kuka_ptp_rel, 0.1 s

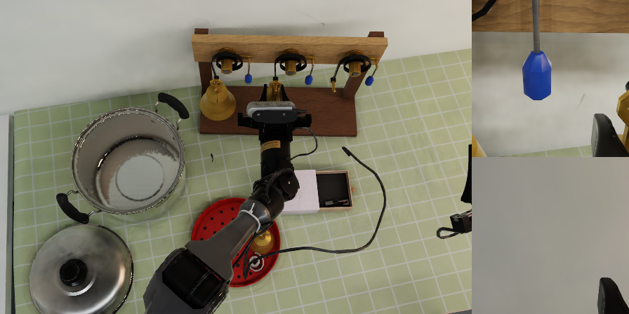R joints 5 35 -35 -14 -20 27, 242 -258 466, 92 15 37, 23 -95 -18, 21. L joints -49 135 -98 -61 -42 50, 523 -71 145, 97 -17 -17, -17 -99 -1, 25. Camera 95 74 987, 33 -5 -94, -15 -99 0

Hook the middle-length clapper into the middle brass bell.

R: GRIP(22.0)
L: PTP_REL {A1 -0.02, A2 -0.02, A3 -0.10, A4 -0.12, A5 0.04, A6 0.14}
L: GRIP(25.9)
